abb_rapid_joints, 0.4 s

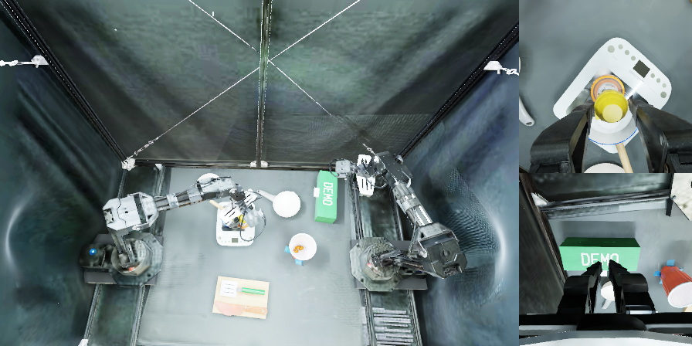R joints -73 -16 24 -174 -80 113, 256 -366 211, 1 10 -99, -99 11 0, 7. L joints 26 15 2 -16 70 76, 139 57 140, -21 -18 -96, -69 73 1, 32. Camera -206 16 1263, 43 -2 -90, 2 -100 3
T_ROB_R: MoveAbsJ [-72.7,-16.2,23.8,-173.7,-80.0,113.3], vmax, fine, tool0;
T_ROB_R: g_MoveTo 6.9;
T_ROB_L: MoveAbsJ [25.6,14.5,1.8,-15.6,69.6,75.6], vmax, fine, tool0;
T_ROB_L: g_MoveTo 32.2;

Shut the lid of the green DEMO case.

T_ROB_R: g_MoveTo 7.0;
T_ROB_L: MoveAbsJ [25.8,15.6,3.6,-15.9,66.9,76.6], vmax, fine, tool0;
T_ROB_L: g_MoveTo 0.0;
